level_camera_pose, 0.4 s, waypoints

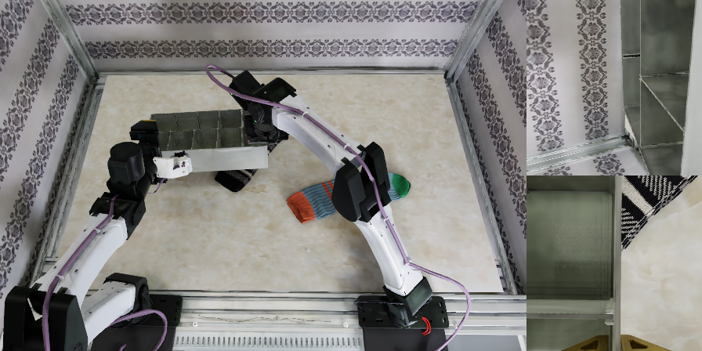R -8 835 582, -1 95 32, 100 0 5, 3. L -270 773 525, 5 38 92, -2 92 -38, 92. Camera 966, -2 87 49, 100 2 0
R498709396499595532600500505003 L432693381505538592498592462092

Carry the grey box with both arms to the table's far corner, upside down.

R501708398501594534600499499000 L431702377500556583499583444093
